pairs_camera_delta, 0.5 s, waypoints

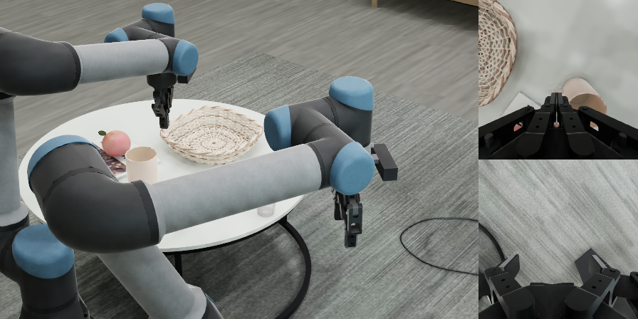R 200 133 1498, 3 87 50, 10 49 -86, 85. L -191 -98 2027, 0 86 50, -19 49 -85, 1. Camera 1120, 0 -87 -50

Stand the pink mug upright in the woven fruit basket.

R: position x=+0 y=+0 z=+0 | L: position x=-68 y=+86 z=-49 rotation rx=-0.1 ry=+0.0 rz=+0.0 grip=+29
